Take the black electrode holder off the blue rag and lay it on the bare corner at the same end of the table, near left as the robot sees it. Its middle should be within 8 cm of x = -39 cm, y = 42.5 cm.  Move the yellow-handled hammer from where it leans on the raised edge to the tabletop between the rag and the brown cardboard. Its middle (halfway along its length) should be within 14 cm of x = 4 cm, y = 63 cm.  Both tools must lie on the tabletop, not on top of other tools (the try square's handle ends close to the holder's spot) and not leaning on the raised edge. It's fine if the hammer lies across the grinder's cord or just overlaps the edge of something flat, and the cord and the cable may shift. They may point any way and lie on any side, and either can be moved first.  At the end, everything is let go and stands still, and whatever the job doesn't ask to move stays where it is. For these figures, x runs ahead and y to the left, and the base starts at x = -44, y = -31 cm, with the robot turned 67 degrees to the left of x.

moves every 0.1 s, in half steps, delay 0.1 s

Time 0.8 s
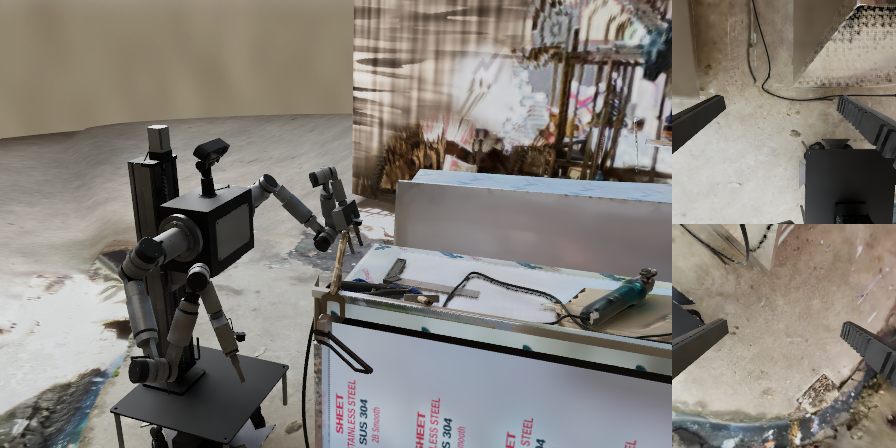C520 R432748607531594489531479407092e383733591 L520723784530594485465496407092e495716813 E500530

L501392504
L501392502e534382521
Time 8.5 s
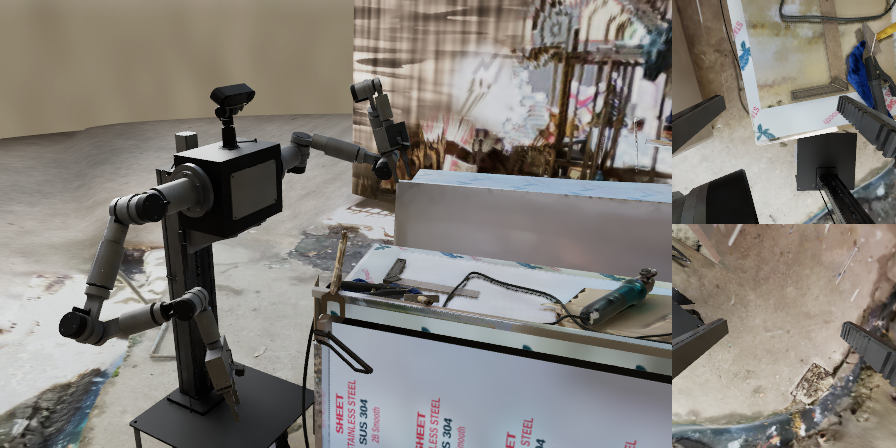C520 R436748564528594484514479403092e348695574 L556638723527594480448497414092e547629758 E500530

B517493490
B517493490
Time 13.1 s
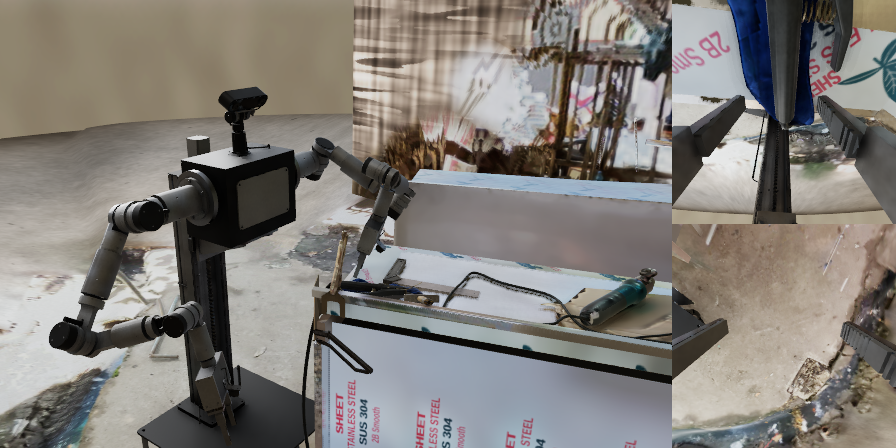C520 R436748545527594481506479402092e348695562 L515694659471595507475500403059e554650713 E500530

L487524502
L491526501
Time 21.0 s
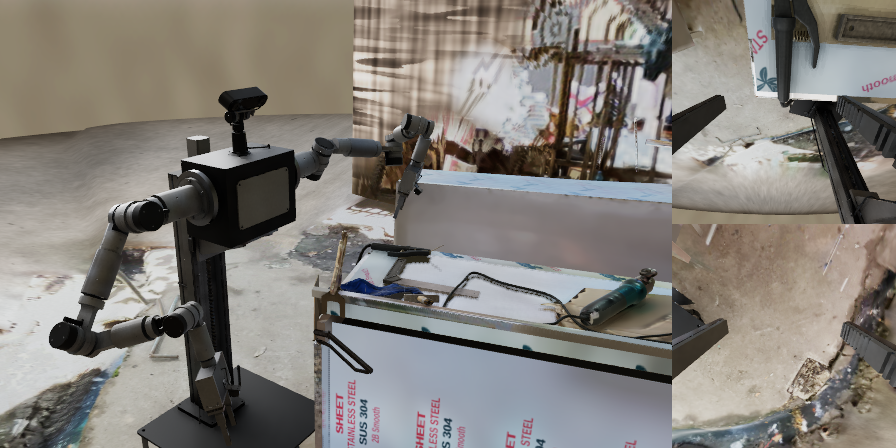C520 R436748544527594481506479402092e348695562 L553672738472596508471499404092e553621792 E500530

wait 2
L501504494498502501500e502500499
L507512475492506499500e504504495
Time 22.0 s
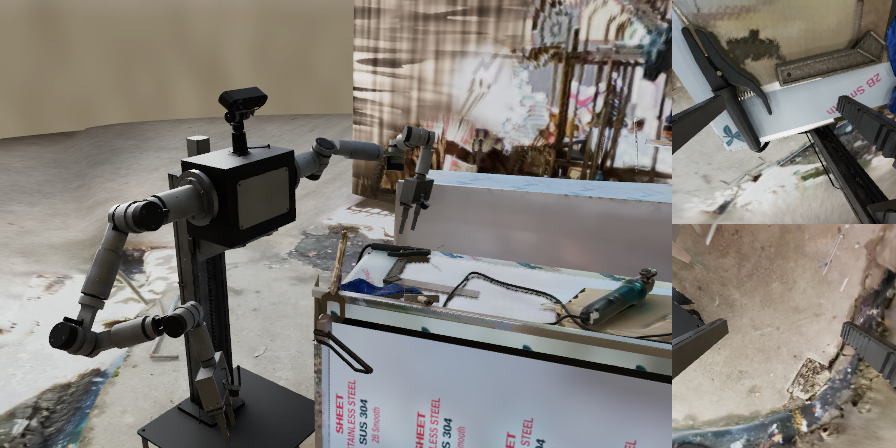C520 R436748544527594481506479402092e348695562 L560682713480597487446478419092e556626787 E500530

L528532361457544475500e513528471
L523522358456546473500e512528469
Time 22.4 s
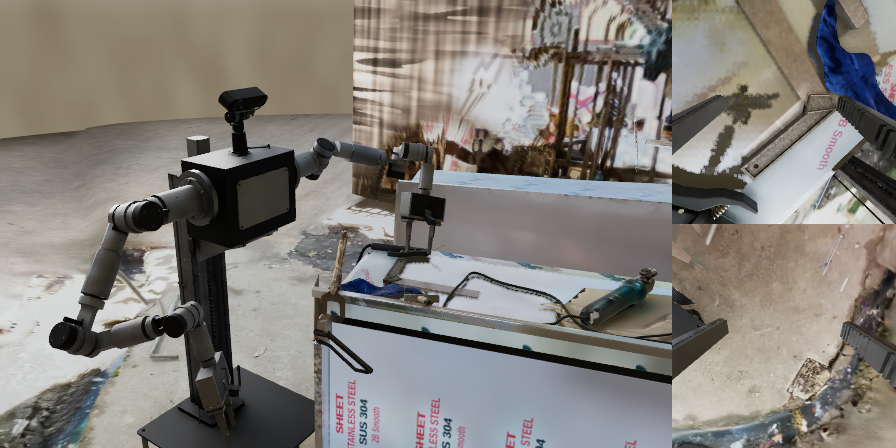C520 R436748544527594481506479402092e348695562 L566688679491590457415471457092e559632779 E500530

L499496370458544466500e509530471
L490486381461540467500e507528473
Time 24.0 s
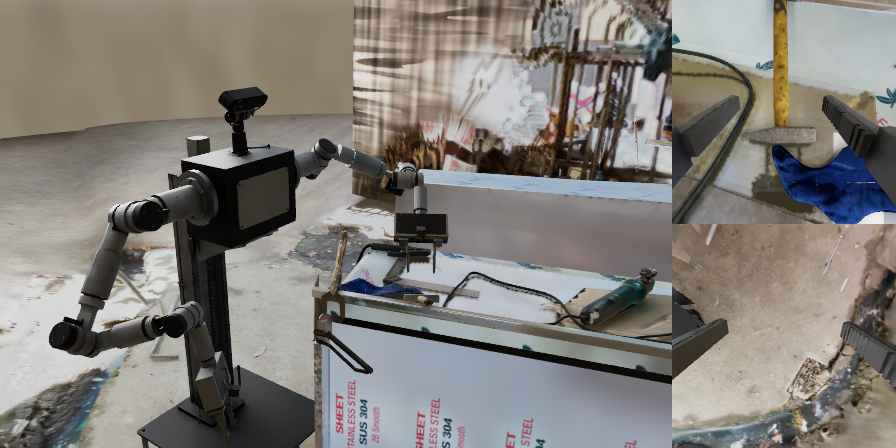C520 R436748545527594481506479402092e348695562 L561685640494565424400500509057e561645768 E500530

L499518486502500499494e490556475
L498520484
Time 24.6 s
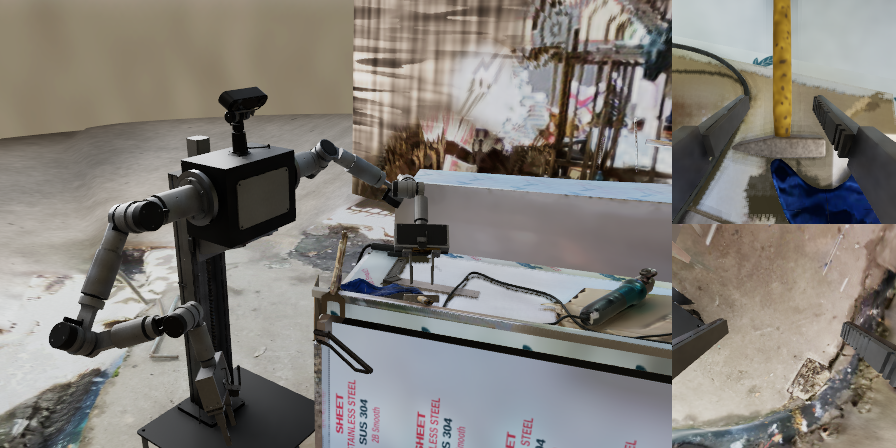C520 R436748544527594481506479402092e348695562 L561692634494566425400501509052e560655762 E500530

L497520482
L498518480
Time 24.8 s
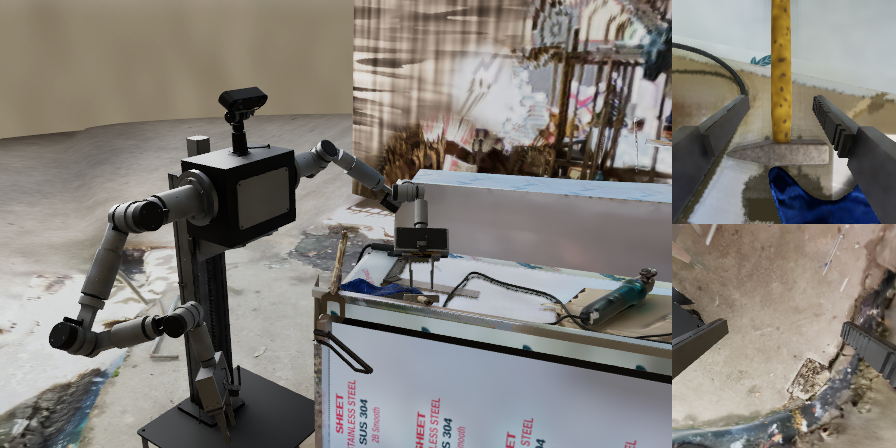C520 R436748544527594481506479402092e348695562 L561693633494566425400501508052e559658760 E500530

L498518480
L498514484
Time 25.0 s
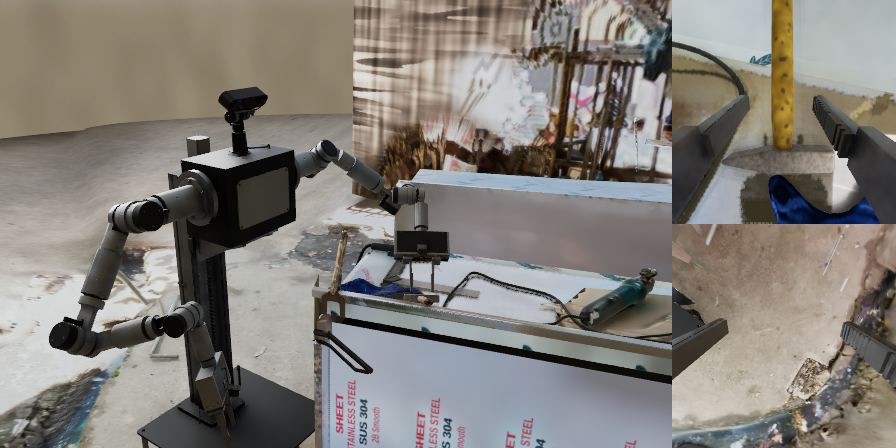C520 R436748544527594481506479402092e348695562 L561695631494566425400501508052e558659758 E500530

L498512484e492522481
L498512484e490526480
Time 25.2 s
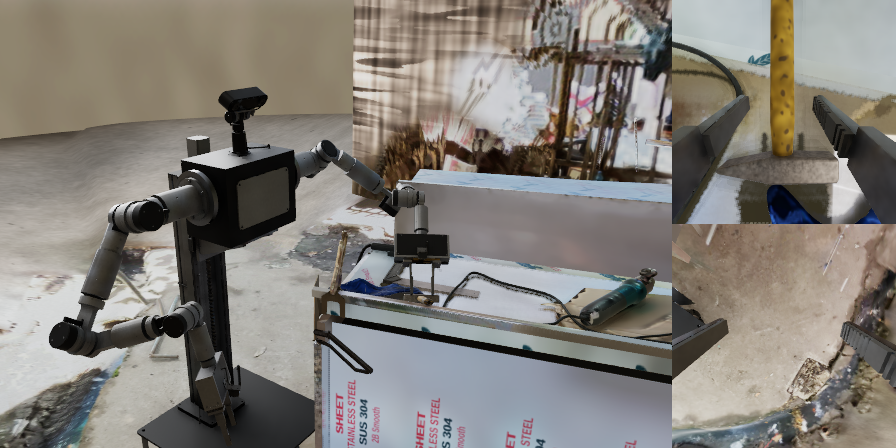C520 R436748545527594481506479402092e348695562 L561697629494566425400501509052e558661756 E500530

L498510487
L500506493
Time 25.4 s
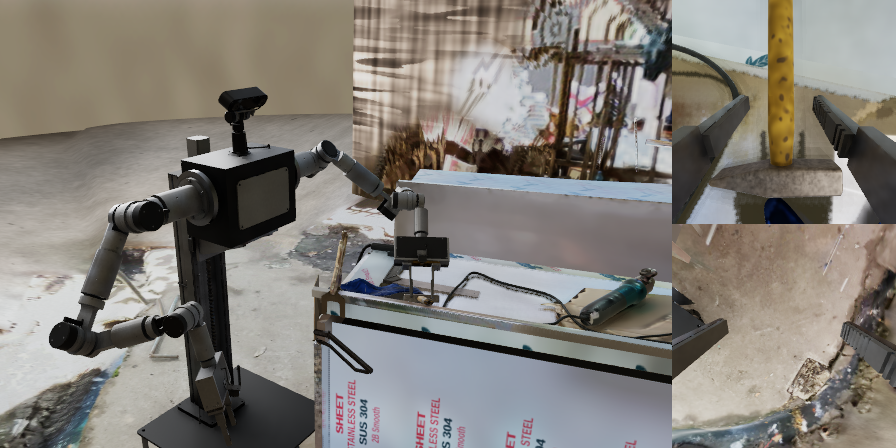C520 R436748545527594481506479402092e348695562 L560698627494566425400501508052e557663754 E500530

L500502497500498500460
L499500498500498500460
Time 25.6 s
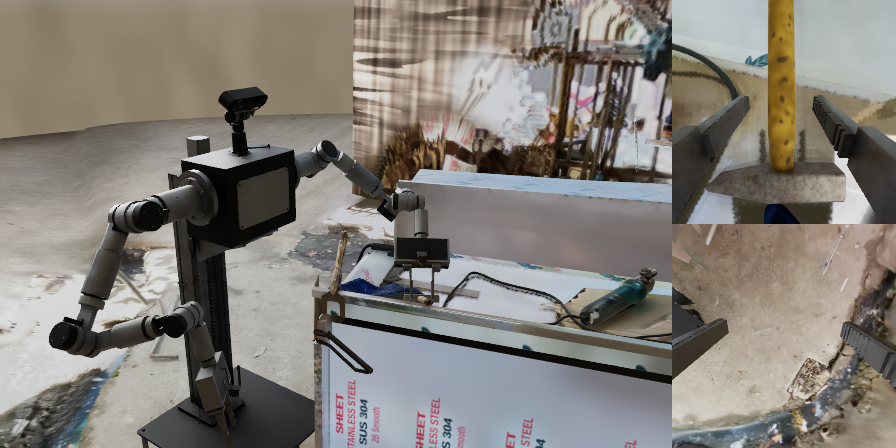C520 R436748544527594481506479402092e348695562 L561699627495566425400501508042e557664754 E500530

L500500500500500500460
L500500500500500500472
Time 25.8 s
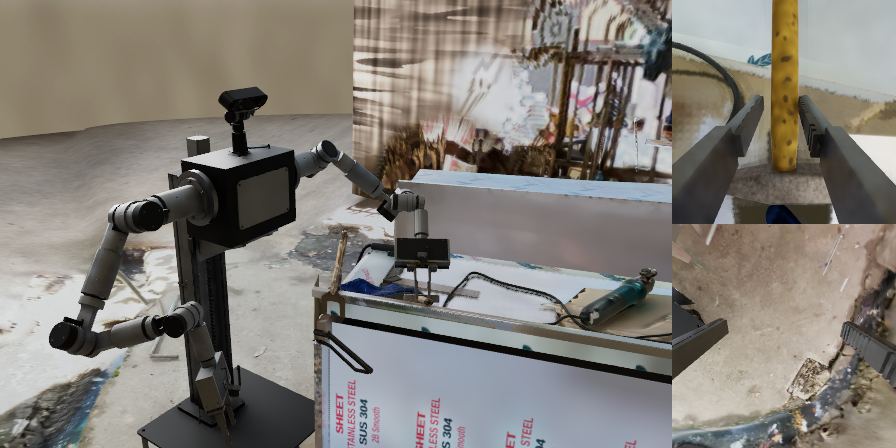C520 R436748545527594481506479402092e348695562 L561699627495566425400501507025e557664754 E500530

L500500500500500500479
L500500500500500500479
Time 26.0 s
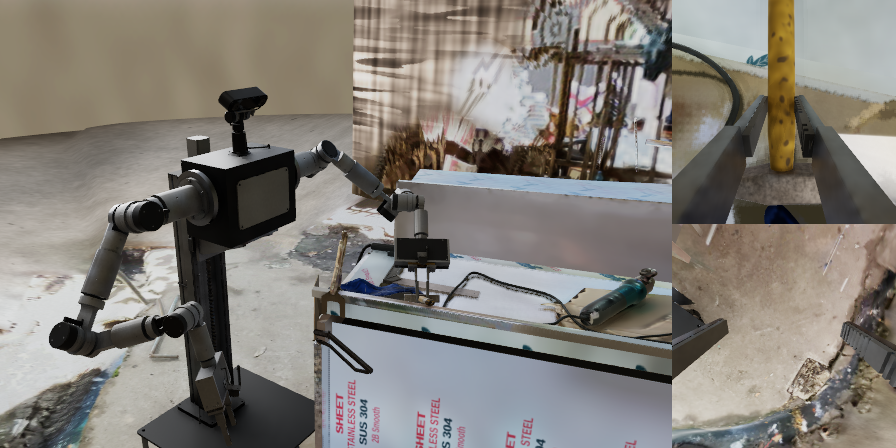C520 R436748544527594481506479402092e348695562 L561699627495566425400501507022e557664754 E500530

L500500500500500500479
L500488500
L500476500
L502448499
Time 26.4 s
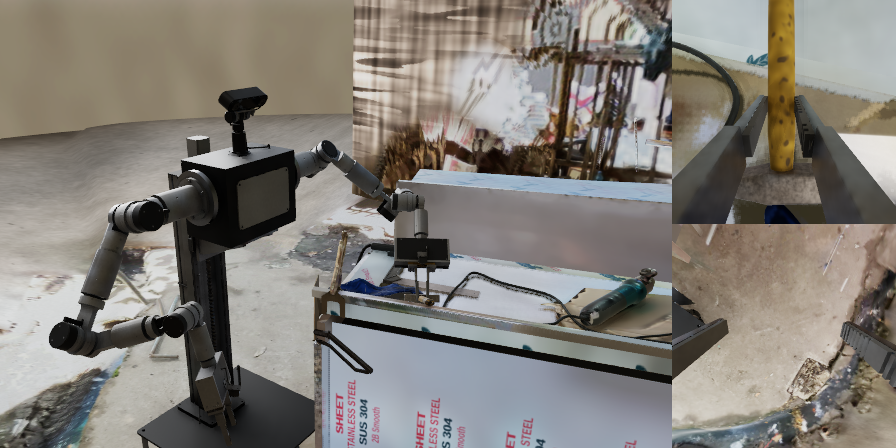C520 R436748545527594481506479402092e348695562 L561698628495567426400500507022e557663753 E500530

L502420499
L503410498
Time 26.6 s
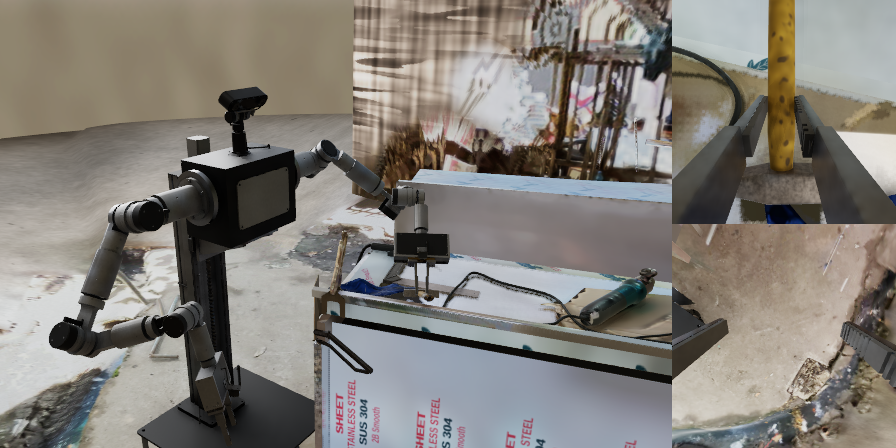C520 R436748544527594481506479402092e348695562 L560690627494567426400500508022e559659752 E500530

L500416497
L500448497
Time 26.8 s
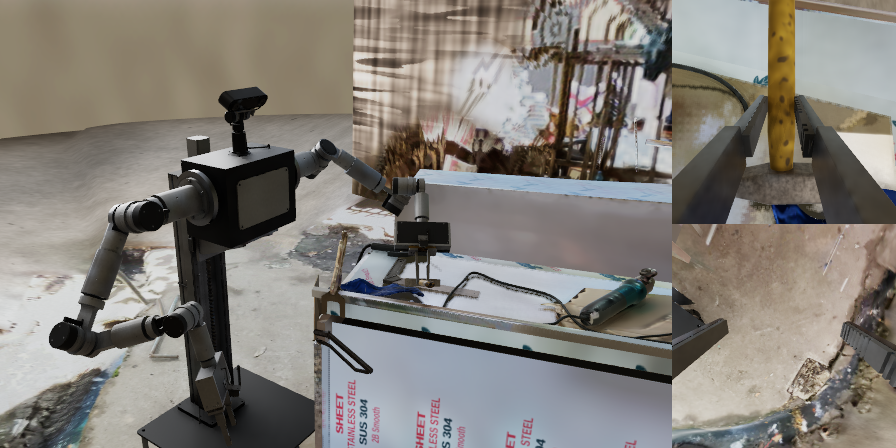C520 R436748544527594481506479402092e348695562 L561682628495567426400500507022e561655751 E500530

L502482499
hold
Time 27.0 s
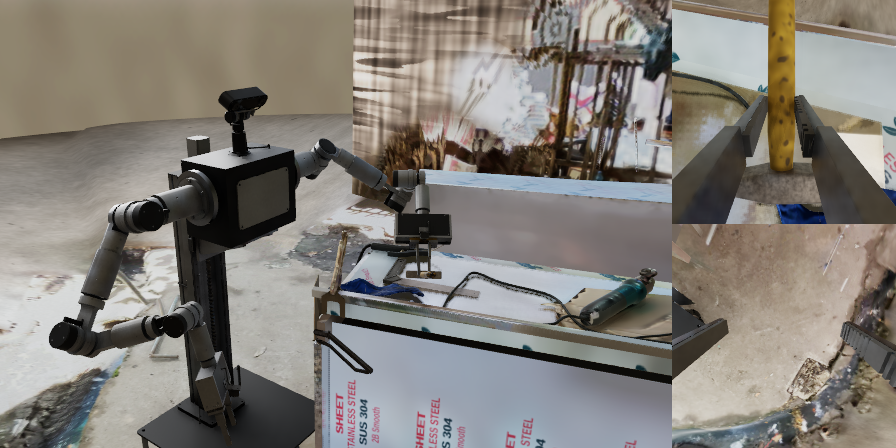C520 R436748544527594481506479402092e348695562 L561680627495567426400500507022e561654751 E500530

hold
hold
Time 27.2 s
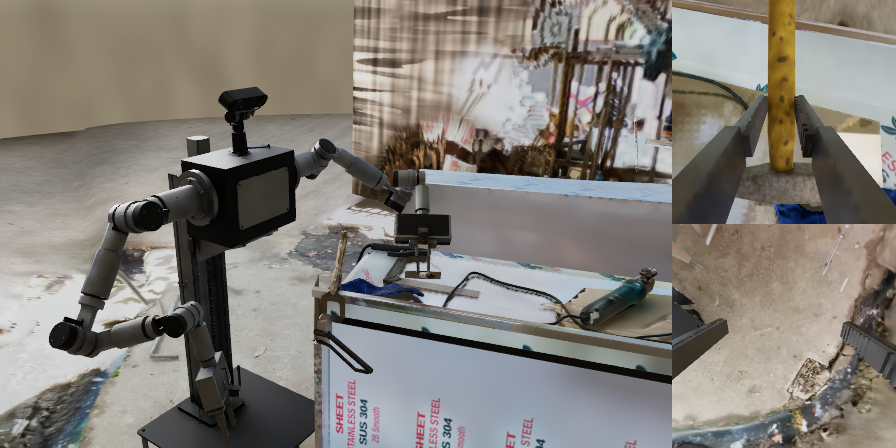C520 R436748544527594481506479402092e348695562 L561680627494567426400500507022e561654751 E500530

hold
L509498496500498500490e501500494
L533500488503490500490e500500480
L564500479504480499490e499502464
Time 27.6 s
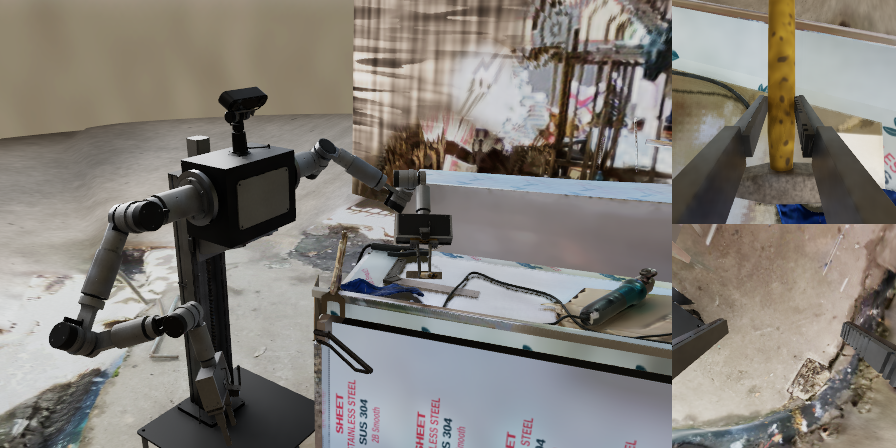C520 R436748545527594481506479402092e348695562 L564680626497568426400500504022e561654749 E500530

L588502471507472500490e496502446
L601504469510464503490e495500432
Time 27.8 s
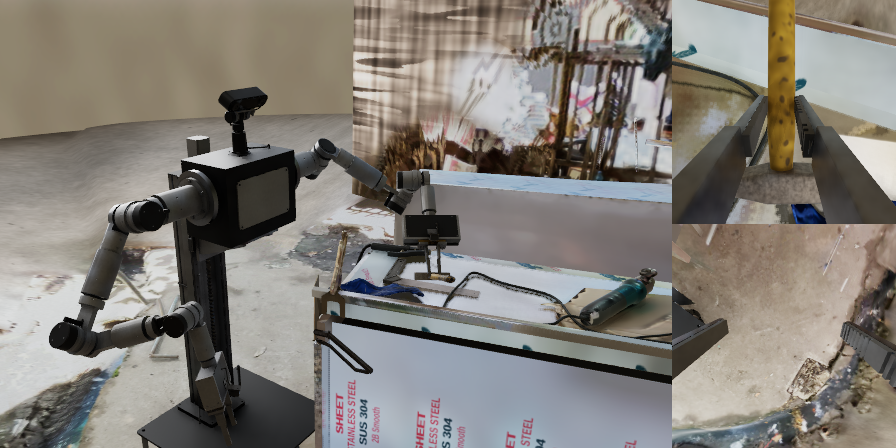C520 R436748545527594481506479402092e348695562 L574681624505570428400500493022e561654743 E500530

L608508471511460505490e491498423
L602512478513458508490e486494416
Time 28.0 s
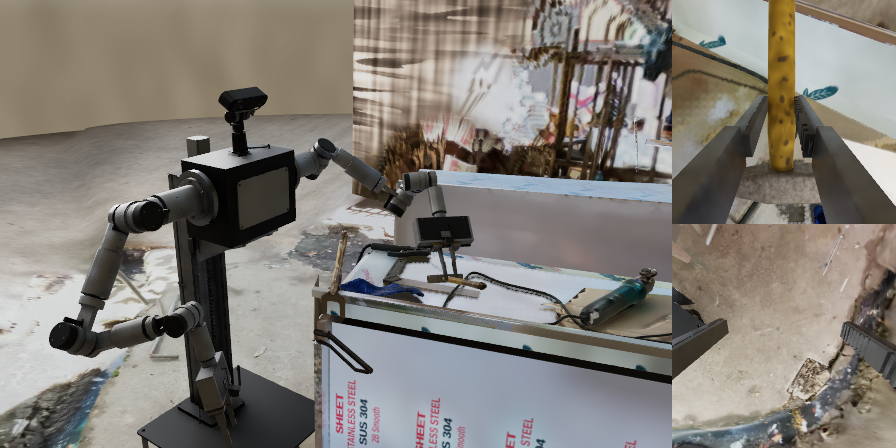C520 R436748545527594481506479402092e348695562 L586682621514573433403499478022e560654735 E500530

L589518487517456510490e481490412
L571524493519456509490e476486412
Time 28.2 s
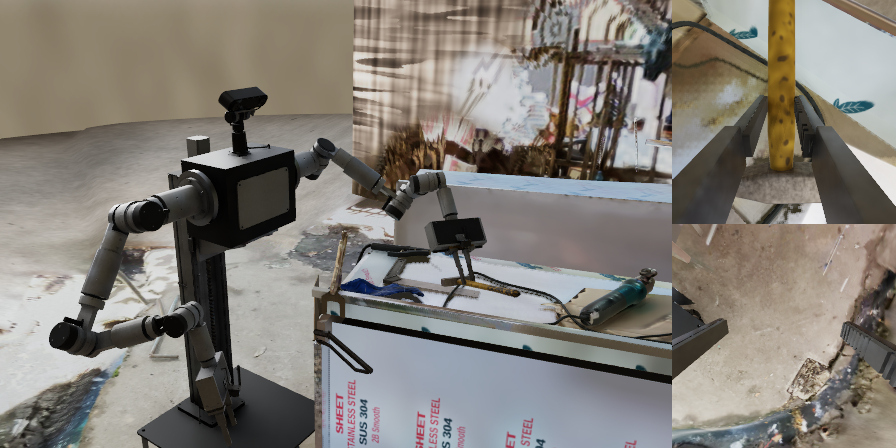C520 R436748545527594481506479402092e348695562 L596684620522578441408497461022e558653726 E500530

L549528499520458510490e472482417
L532530507521462512490e471480422
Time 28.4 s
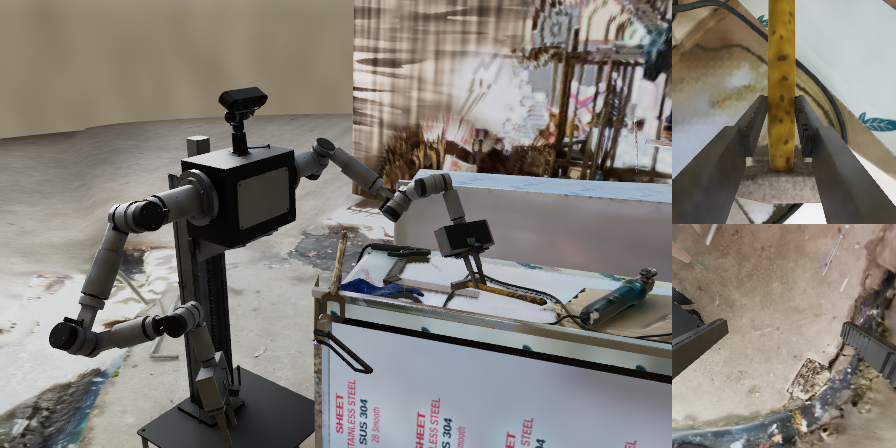C520 R436748545527594481506479402092e348695562 L601687619527581449414497450022e556652719 E500530

L517526510520468510490e472480434
L504522509516474508490e473482446
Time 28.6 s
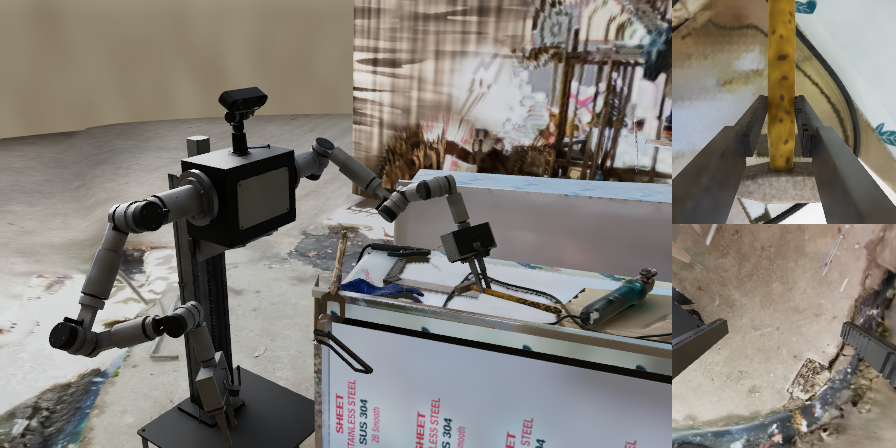C520 R436748545527594481506479402092e348695562 L604690621530586459422498438022e553650711 E500530

L496516508512482506490e480488462
L495508506508490504490e488492477
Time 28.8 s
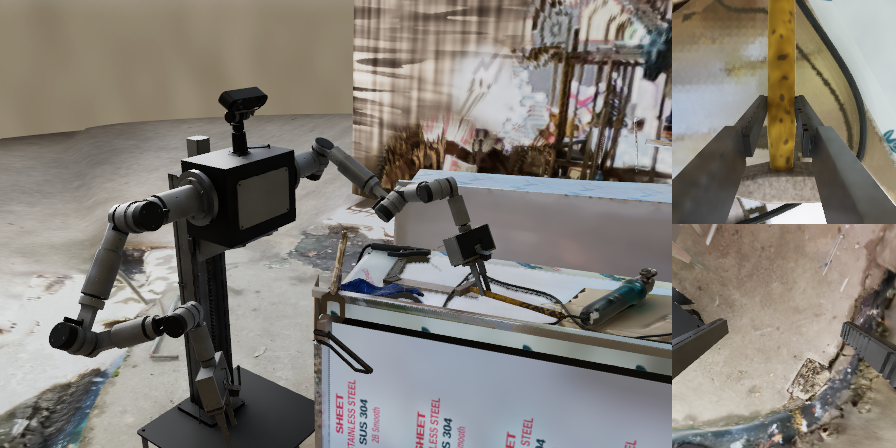C520 R436748544527594481506479402092e348695562 L604692621531589466427499431022e550648706 E500530

Le496496491
hold
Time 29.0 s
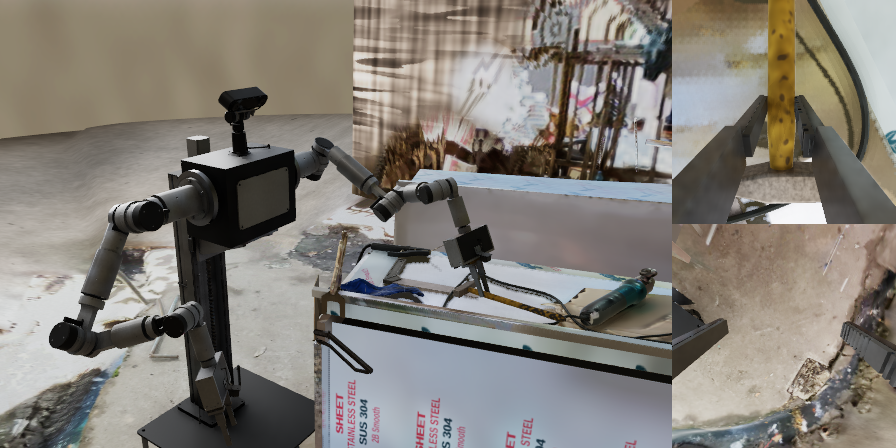C520 R436748544527594481506479402092e348695562 L604693622531590469429500429022e549647703 E500530

hold
hold
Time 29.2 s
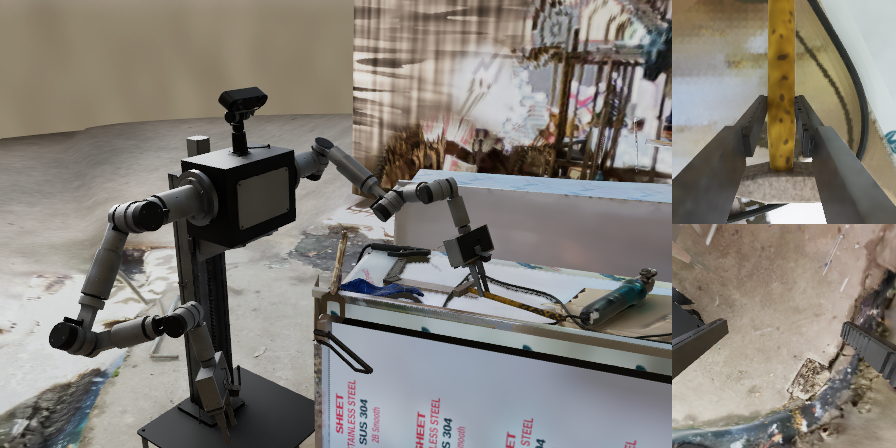C520 R436748544527594481506479402092e348695562 L604693622531590469429500429022e549647703 E500530

hold
L502526499e498516504
L502576499e493544510
L498588501e489548513
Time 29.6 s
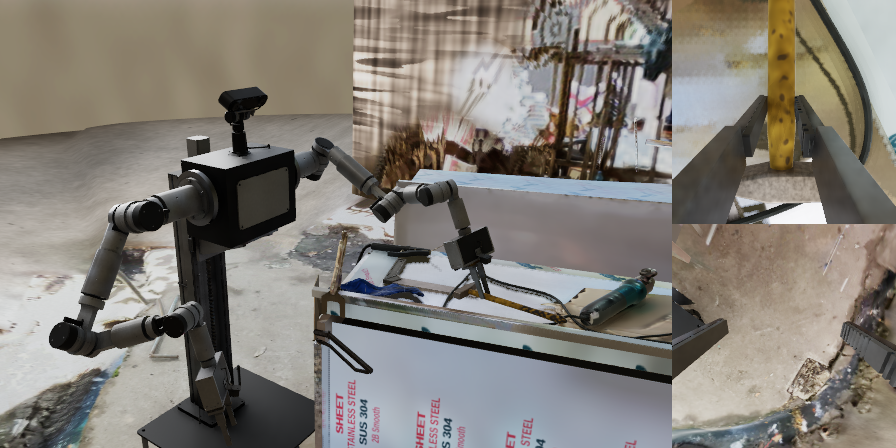C520 R436748544527594481506479402092e348695562 L604699621531590469429500429022e548651704 E500530

L498546504e496526508
L501508502
